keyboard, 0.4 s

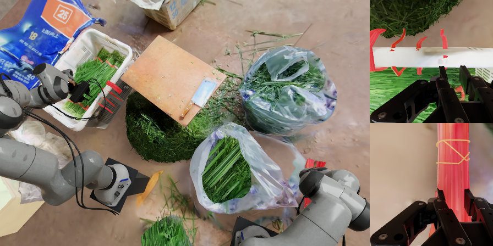R 561 1427 -124, -10 97 -23, -97 -5 22, 28. L -773 998 471, 1 100 0, -55 0 -83, 22. Camera 1444, -16 95 27, 99 17 0

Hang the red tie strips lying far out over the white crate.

R> d2 r29 w6 x28 L> x1
